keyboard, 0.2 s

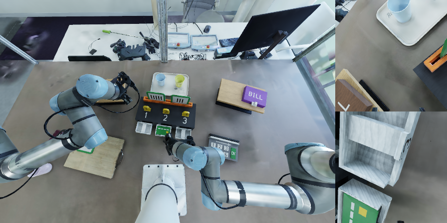R -21 711 71, -40 87 30, 10 37 -92, 0. L -251 581 327, -1 91 42, 66 32 -68, 58. Camera 802, -1 94 35, 100 1 0

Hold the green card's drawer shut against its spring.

R> x1 L> d53 f4 s19 q8 l5
